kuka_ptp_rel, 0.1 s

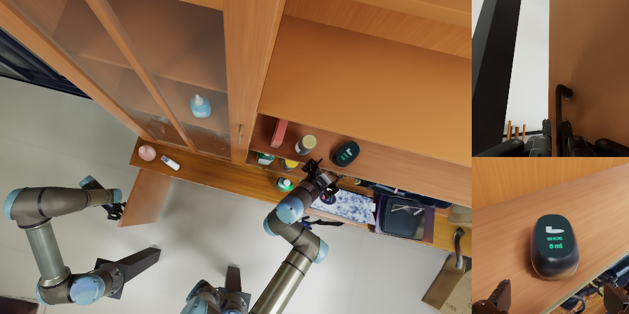R joints 64 -83 95 -155 -100 189, 672 -533 828, 62 -50 -60, -63 -78 0, 87. L joints 105 -32 116 -122 -121 158, 269 375 193, -51 -68 -53, 80 -60 -1, 12. Camera 444 -223 1919, 18 4 -98, 22 -98 0

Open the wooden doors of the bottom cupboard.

R: GRIP(87.2)
L: PTP_REL {A1 0.08, A2 0.04, A3 -0.42, A4 0.54, A5 0.48, A6 0.42}
L: GRIP(11.5)
